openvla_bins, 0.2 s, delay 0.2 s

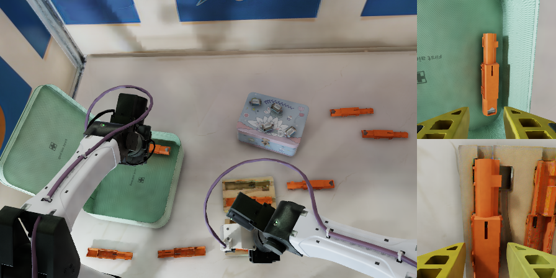R 117 256 781, -9 45 89, 0 -89 46, 31. L -180 21 864, -3 9 100, 14 -99 9, 26. Camera 856, -10 -45 -89

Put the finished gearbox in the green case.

129 122 115 127 130 127 86 128 128 128 128 128 128 72
